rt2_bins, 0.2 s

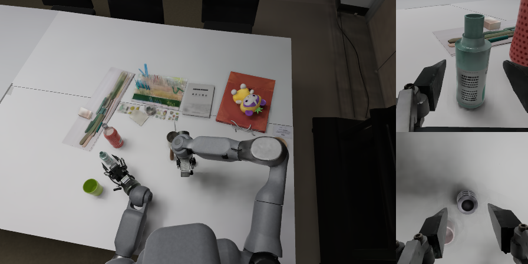R 457 -3 46, 1 0 -100, -1 100 0, 46. L 537 404 78, 74 64 -17, 65 -76 -1, 61. Camera 47 -42 1238, 46 -3 -89, -9 -100 -2

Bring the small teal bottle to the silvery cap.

0 128 129 116 128 127 128 120 142 139 117 127 127 128 75
